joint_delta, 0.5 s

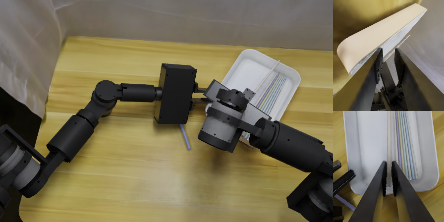R joints 155 -105 21 67 31 -110 -78, 467 -162 72, 36 -25 -90, -57 -82 0, 7. L joints 25 99 143 19 -120 -53 139, 512 -90 63, 19 -93 -32, 70 -10 71, 18. Camera 91 14 857, 42 3 -91, 7 -100 0

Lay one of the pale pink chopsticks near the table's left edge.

R506498504502503493499496 L503495494514514503496499
